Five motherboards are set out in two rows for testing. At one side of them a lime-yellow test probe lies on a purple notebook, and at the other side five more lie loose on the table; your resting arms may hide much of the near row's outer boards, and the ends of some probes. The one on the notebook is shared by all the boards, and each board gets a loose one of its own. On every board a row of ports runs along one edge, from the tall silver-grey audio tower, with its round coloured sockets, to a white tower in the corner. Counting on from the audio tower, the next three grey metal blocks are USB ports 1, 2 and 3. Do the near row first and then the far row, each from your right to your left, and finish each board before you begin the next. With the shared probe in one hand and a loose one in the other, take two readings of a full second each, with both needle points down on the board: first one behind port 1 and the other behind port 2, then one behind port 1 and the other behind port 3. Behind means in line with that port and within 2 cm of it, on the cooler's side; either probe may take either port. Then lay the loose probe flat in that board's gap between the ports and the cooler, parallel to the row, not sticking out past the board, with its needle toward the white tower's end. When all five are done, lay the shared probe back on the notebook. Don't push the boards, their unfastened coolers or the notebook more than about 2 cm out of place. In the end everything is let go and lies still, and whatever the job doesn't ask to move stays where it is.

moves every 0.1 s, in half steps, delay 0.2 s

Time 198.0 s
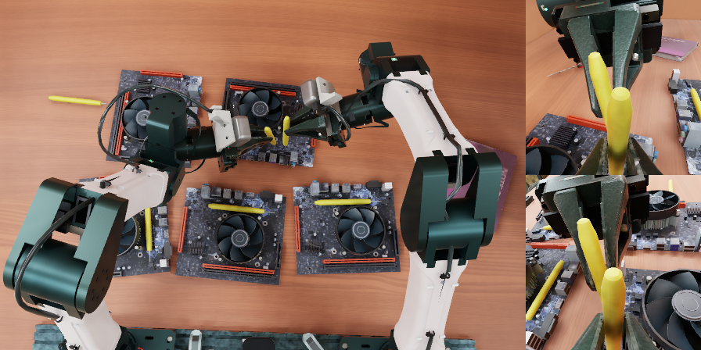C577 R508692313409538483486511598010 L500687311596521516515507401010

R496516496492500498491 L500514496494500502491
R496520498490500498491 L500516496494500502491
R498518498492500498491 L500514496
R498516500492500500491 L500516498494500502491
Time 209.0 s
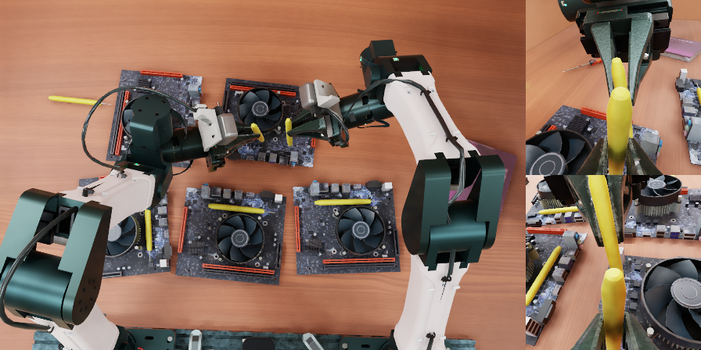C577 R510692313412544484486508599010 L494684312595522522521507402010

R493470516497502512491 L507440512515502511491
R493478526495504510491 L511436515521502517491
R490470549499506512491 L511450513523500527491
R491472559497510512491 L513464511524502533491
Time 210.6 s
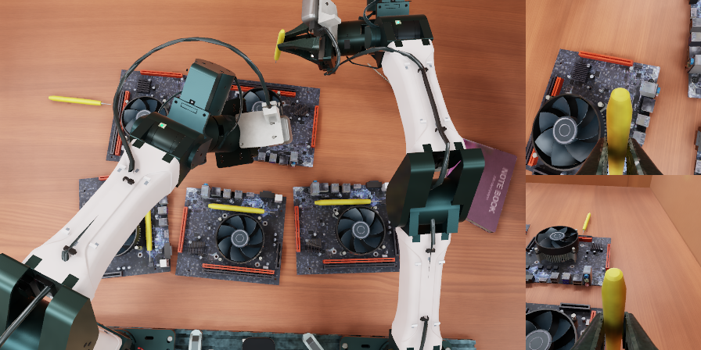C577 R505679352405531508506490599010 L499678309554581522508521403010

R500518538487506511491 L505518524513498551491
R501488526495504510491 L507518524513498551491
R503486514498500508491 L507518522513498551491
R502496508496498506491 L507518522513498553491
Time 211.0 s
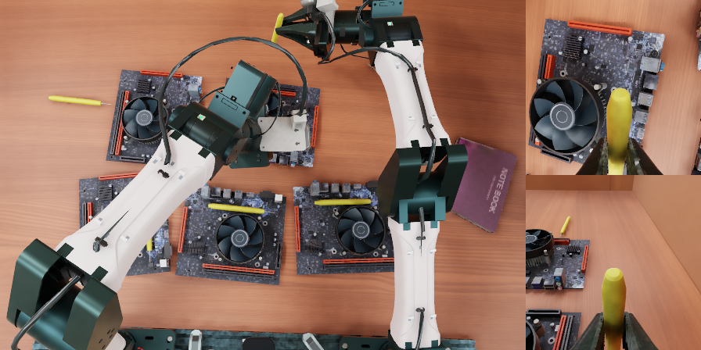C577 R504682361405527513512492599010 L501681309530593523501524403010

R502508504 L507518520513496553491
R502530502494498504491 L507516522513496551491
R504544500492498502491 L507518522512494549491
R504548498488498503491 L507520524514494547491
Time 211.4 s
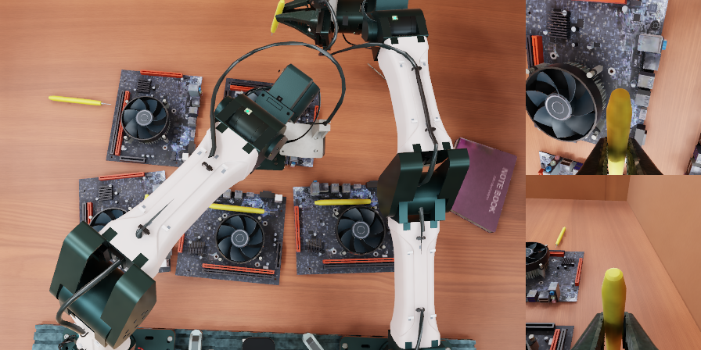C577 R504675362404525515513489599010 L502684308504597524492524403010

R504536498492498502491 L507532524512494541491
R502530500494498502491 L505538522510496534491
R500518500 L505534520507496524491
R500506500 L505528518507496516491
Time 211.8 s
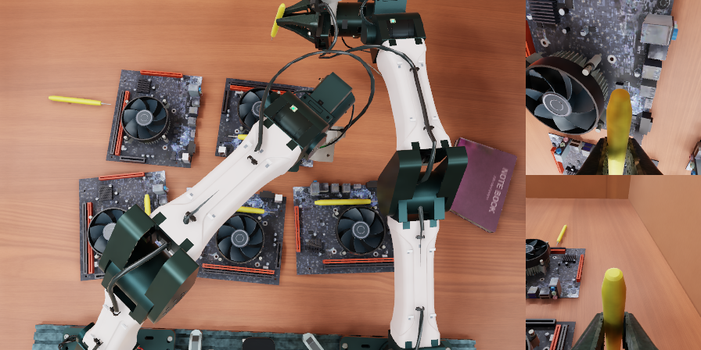C577 R504679362404525514512492599010 L504688310481595526486524404010

R500496500 L507524516506498510491
R500492500 L509524512504498508491
R500492500 L508526510502498506491
R500492500 L510526507
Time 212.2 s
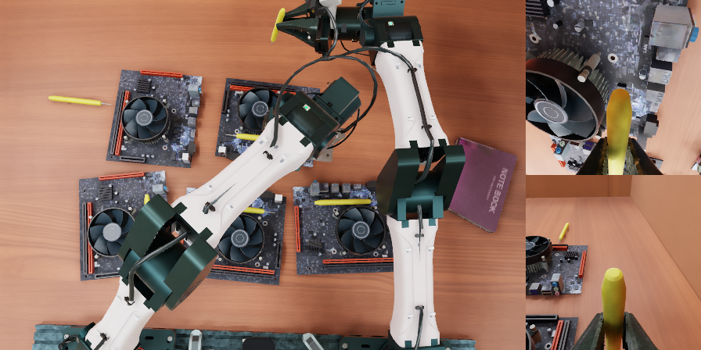C577 R504682362404525513512494599010 L504692311473593527486524404010

R500492500 L510520507
R500494500 L510520507502500504491
R500494500 L510526507
R500494500 L510524507
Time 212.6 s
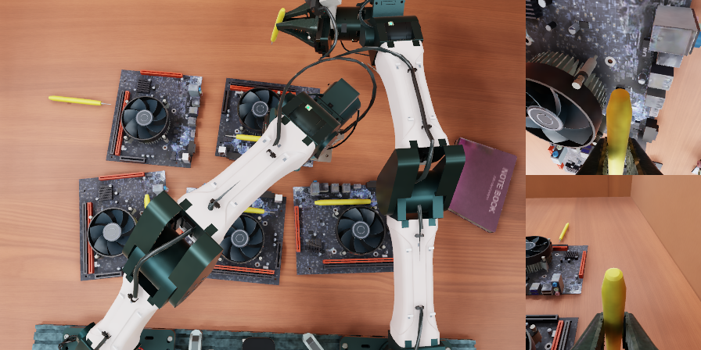C577 R504682362404525513512494599010 L503694311472592526486523404010

R500494500 L510518507
R500494500 L510514505
R500494500 L510512505
R500494500 L508510504
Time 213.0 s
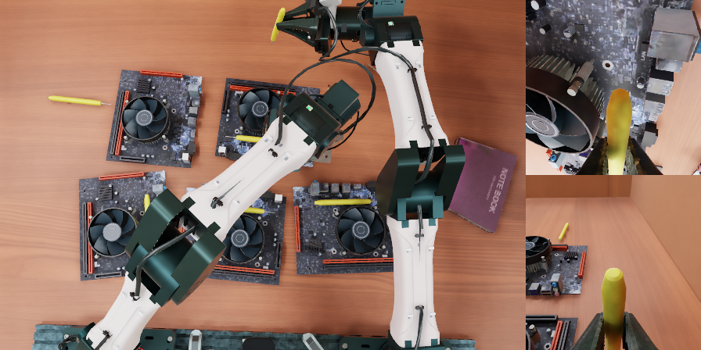C577 R504681362404525513512494599010 L504696312471592526486522404010

R500494500 L506504504
R500496500 L504498504
R500496500 L502496504
R500496500
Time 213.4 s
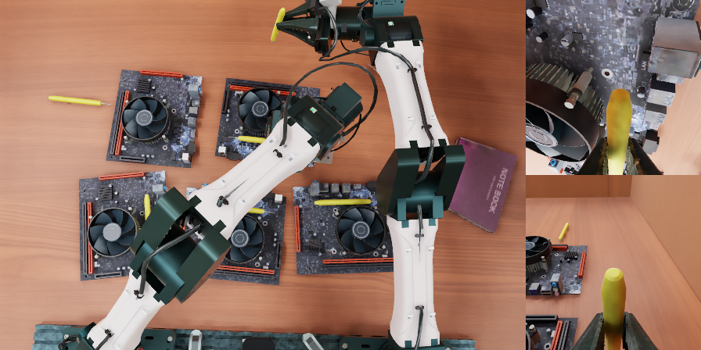C577 R504681362404525513512494599010 L504698312470592526485523404010

R500494500
R500496500
R500496500
R500496500
R500496500 L498506500498500502491
R500496500 L496510500
R500496500 L492522502496498504491
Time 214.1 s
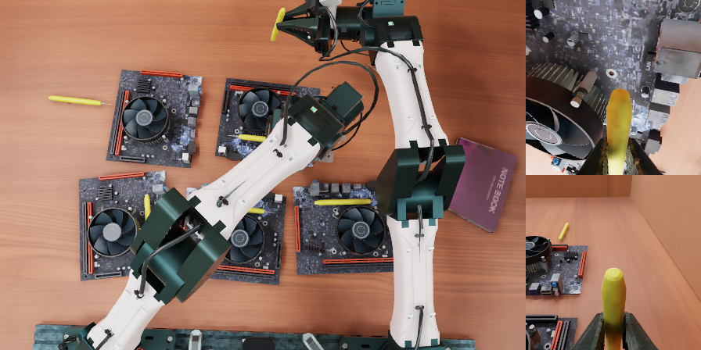C577 R504681362404525513512494599010 L505697312470591527485524404010

R500496500 L490532502494496506491
L488540505494496504491
L488536507496496504491
L488528505
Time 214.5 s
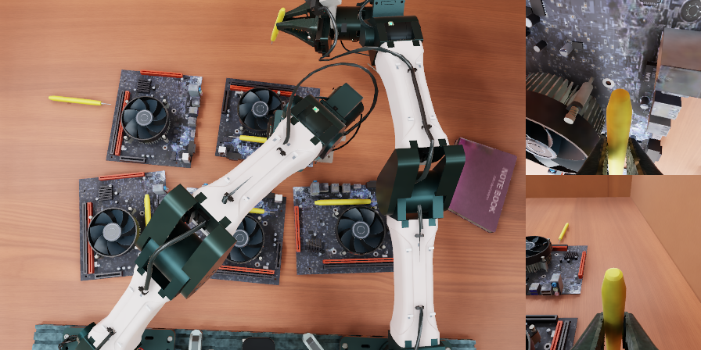C577 R504681362404525513512494599010 L505701313468591525485522404010

L490524504
L488522505
L486524503
L486520501
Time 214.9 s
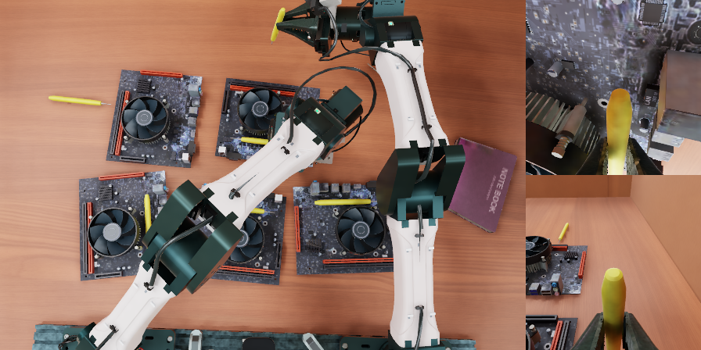C577 R504681362404525513512494599010 L506705313468591525485522403010

L490518498
L494514498498500502491
L498512498
L496508498
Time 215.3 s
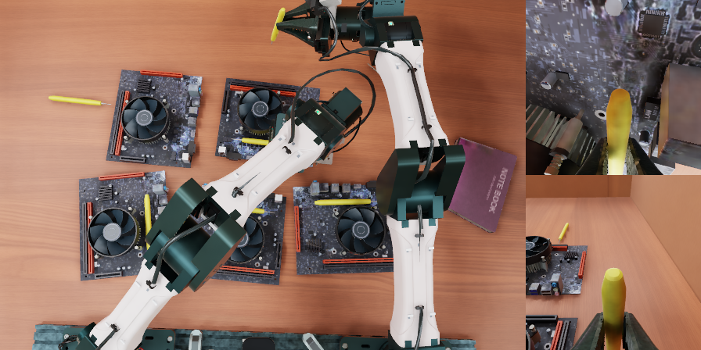C577 R504681362404525513512494599010 L506707314468591525485521403010

L492506498
L490506498
L490506498
L490506498
L492506498
L494506496
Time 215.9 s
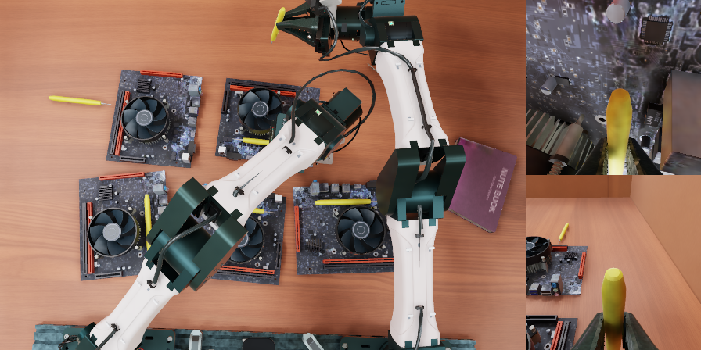C577 R504681362404525513512494599010 L506708314468591525485522403010

L494506496
L494506496
L496504496
hold
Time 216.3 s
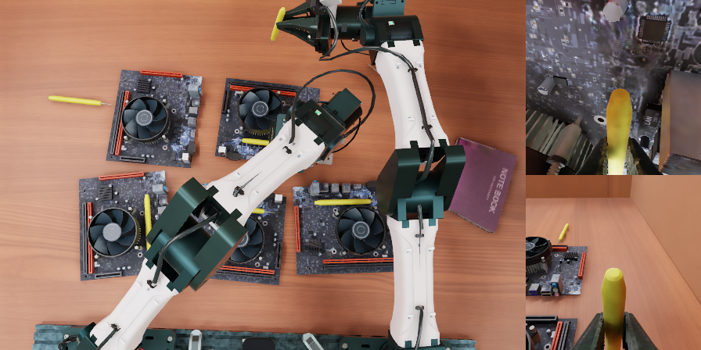C577 R504681362404525513512494599010 L506708314468591525485521403010

hold
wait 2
L500500500500500500514
L500500500500500500508
L500498502500500500505
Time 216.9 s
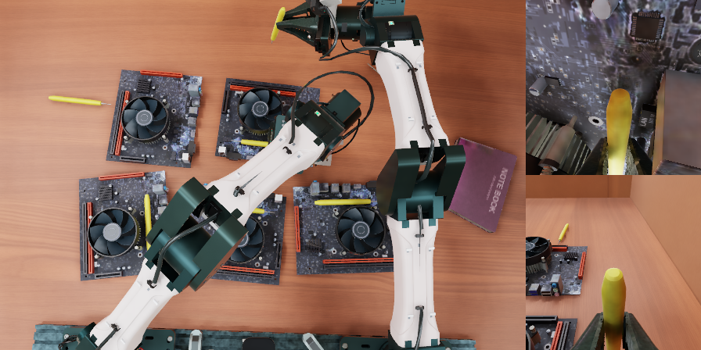C577 R504681362404525513512494599010 L505709313467591524485521403011

hold
hold
hold
hold
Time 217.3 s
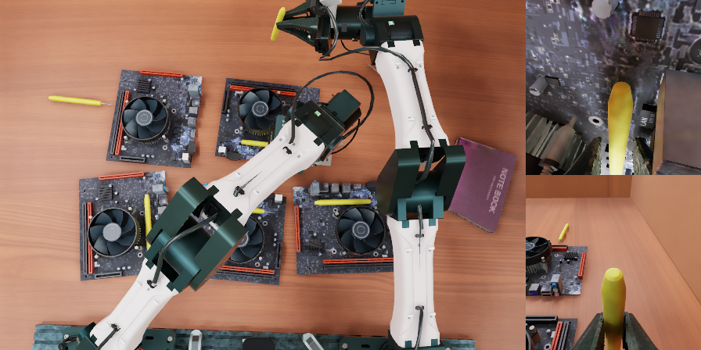C577 R504681362404525513512494599010 L505709313467591525485521403018

L504476504504500496500
L506454506508500492500
L504436504508500492500
L502418500510500492500
L494396502511492487500
L486382503513486485500
L466398504513472485500
L452420506513462485500
L442442509513452485500
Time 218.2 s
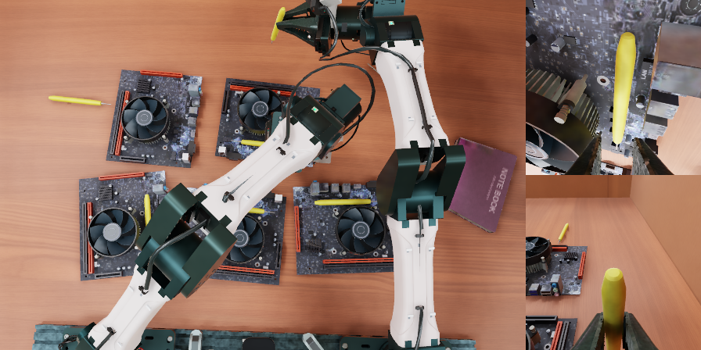C577 R504681362404525513512494599010 L503700312467591525489522403018

L438458507511448485500
L440466509511446483516
L442466509513446481516
L446464507515446481508
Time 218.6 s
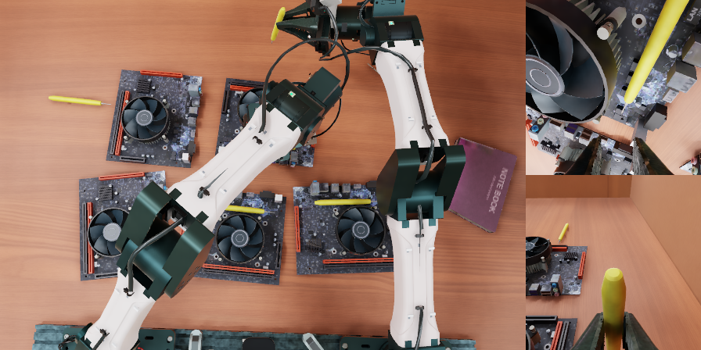C577 R504681362404525513512494599010 L494695315466591521512527404022

L448462507515446479500
L450462508515446479500
L450464508515444479500
L450466508515444479500
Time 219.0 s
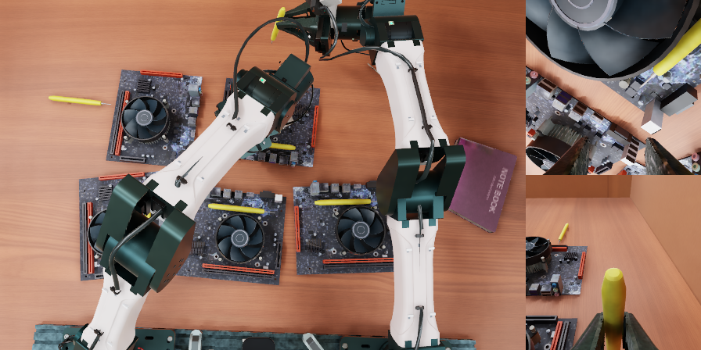C577 R504681362404525513512494599010 L483694317464592516538530412033

L450468508515446481500
L452468508515446481500
L452466508515446481500
L452466508515446479500
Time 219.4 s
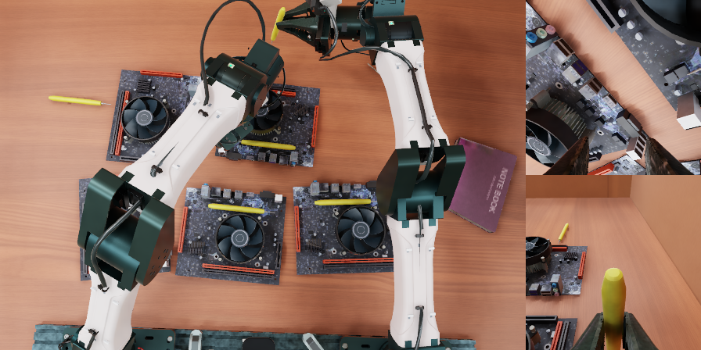C577 R504681362404525513512494599010 L472694319465593511562531428033

L450466508517446479500
L453462512519446479500
L455456518519446479500
L459456522521446479500
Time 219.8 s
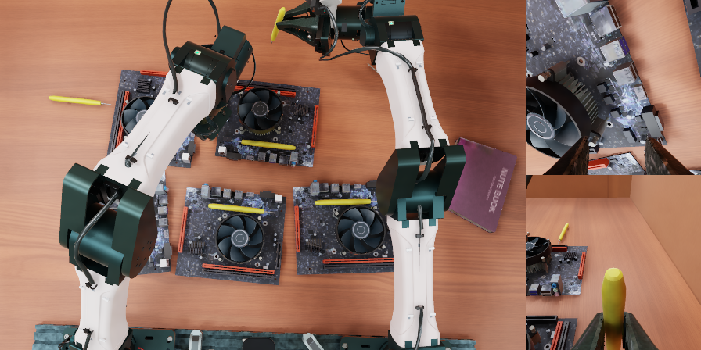C577 R504681362404525513512494599010 L462693321468595506580531449033

L459454528523446479500
L459460528521446481500
L457468526519446483500
L455478524517446483500
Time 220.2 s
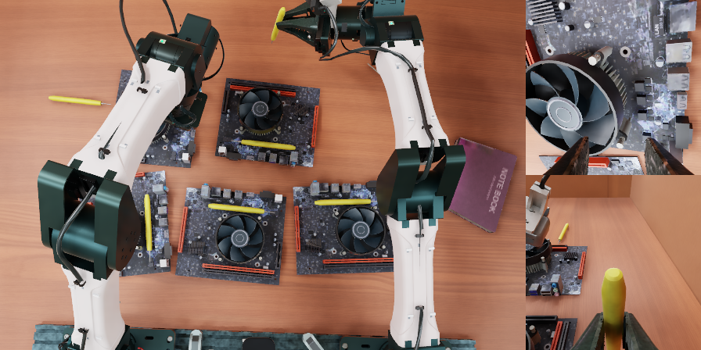C577 R504681362404525513512494599010 L453693323472596503593528475033

L455486522515446483500
L455486522515446483500
L455486522513446483500
L457488522513446483500
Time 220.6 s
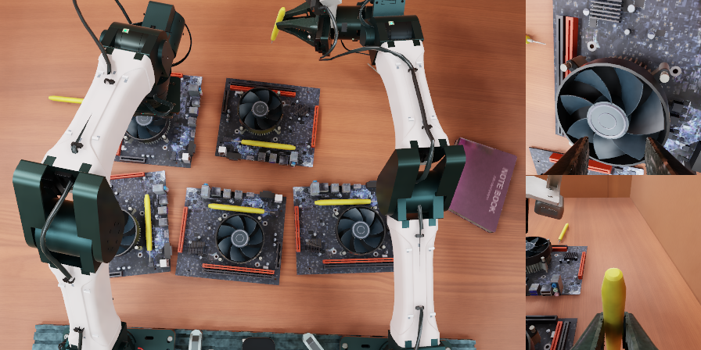C577 R504681362404525513512494599010 L443692325476597502597524503033

L457492522513446483500
L455494520511446483500
L455494520511446483500
L455494520513446483500
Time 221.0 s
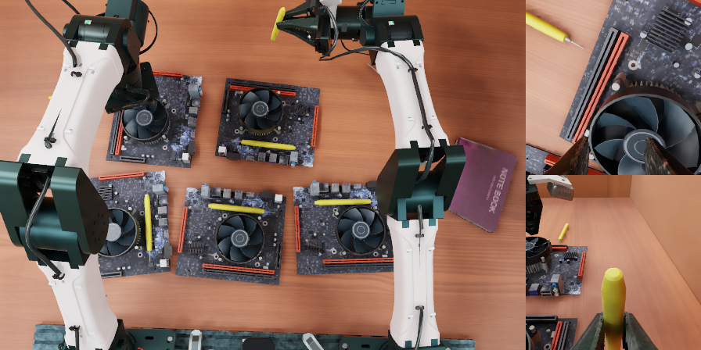C577 R504681362404525513512494599010 L433692328481598502594517531033

L455492520513446485500
L455492522513446485500
L453492522513446485500
L453492520511446483500
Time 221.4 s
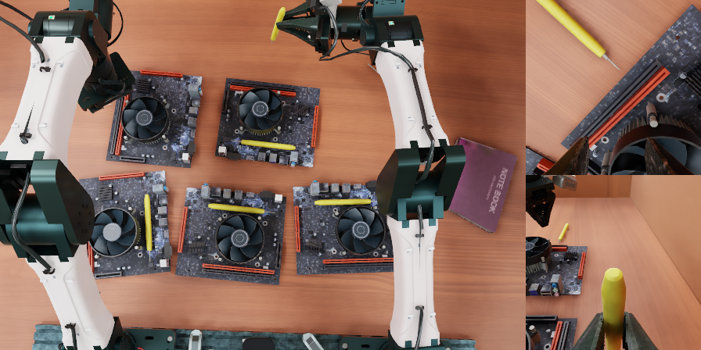C577 R504681362404525513512494599010 L424692330486599502582510556033

L453492520511446483500
L453492522513448483500
L455492522513448485500
L455492520511448485500
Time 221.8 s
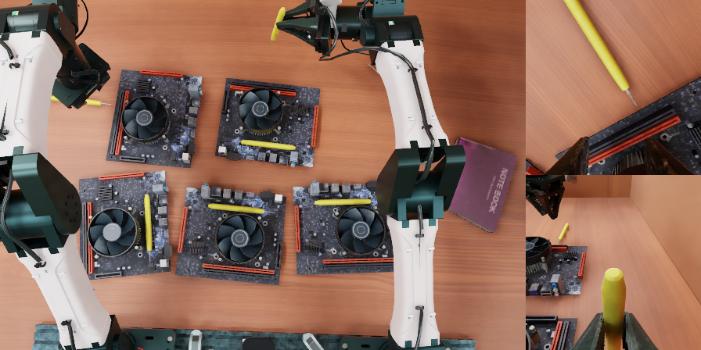C577 R504681362404525513512494599010 L414692332491599504564503577033

L453492520511446483500
L473492515509462488500
L475496515509466488500
L479496515507468490500
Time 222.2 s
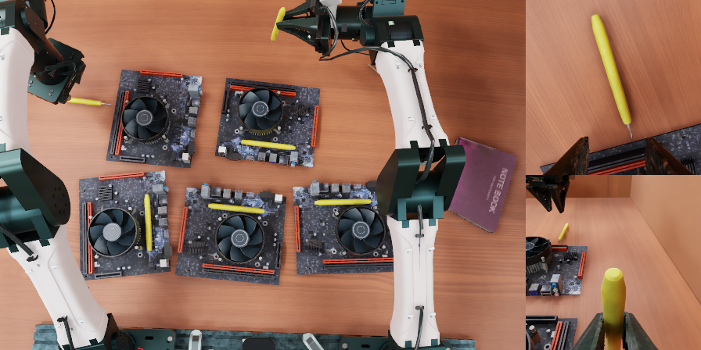C577 R504681362404525513512494599010 L405693334494600507541496591033

L481496517507470490500
L483504511505474490500
L486506509504480492500
L491506510504484492500
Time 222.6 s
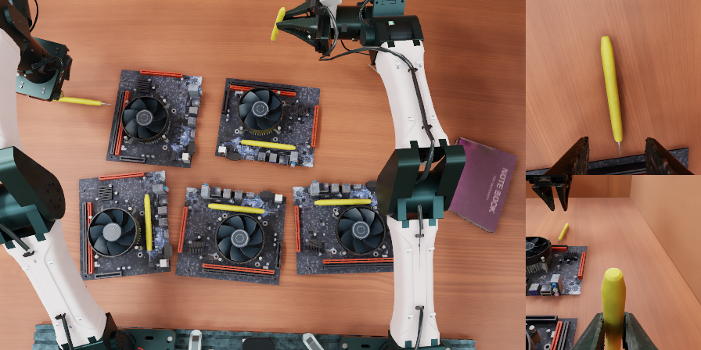C577 R504681362404525513512494599010 L401694335496600509527493596033

L493504510504486494500
L496500508504490494500
L498500506502494494500
L500502508502496494500
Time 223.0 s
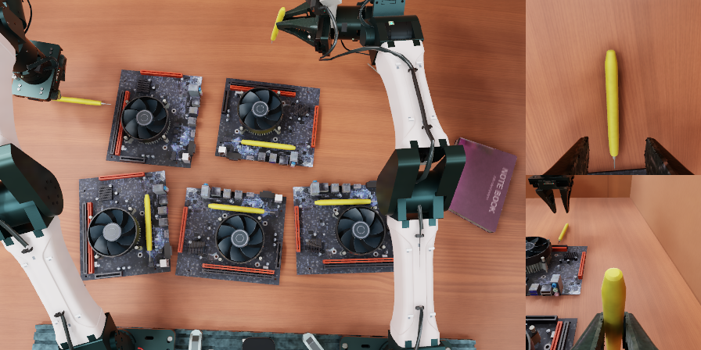C577 R504681362404525513512494599010 L399696336497600508519492598033

L502504506502496496500
L502502504
L502496504
L504496500
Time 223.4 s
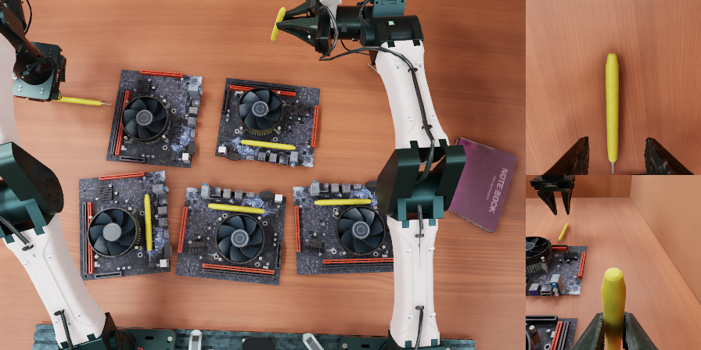C577 R504681362404525513512494599010 L398698336498600508517493598033

L504496502
L504496502
L502496502
L502496502
L500496504
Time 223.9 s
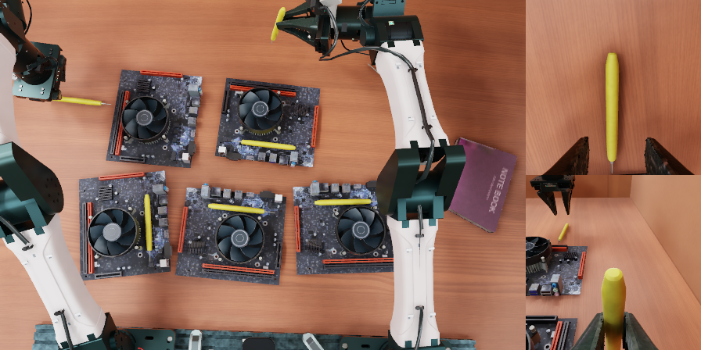C577 R504681362404525513512494599010 L398698336498600508516493598033

hold
L498496502
L498498502
hold
